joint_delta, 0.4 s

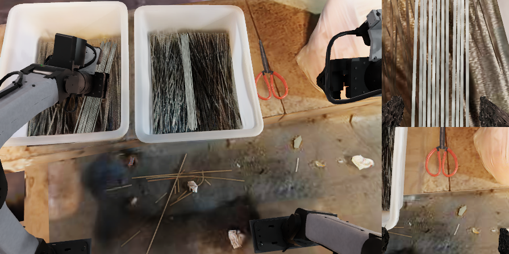R joints -13 78 99 -84 -6 -12, 282 -354 303, 46 0 -89, 1 -100 0, 94. L joints -15 114 76 -24 -1 -2, 455 188 41, 46 -11 -88, -24 -97 0, 65. Camera 53 -3 743, 33 -9 -94, -10 -99 6

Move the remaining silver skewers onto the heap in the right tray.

L499509492525496496460
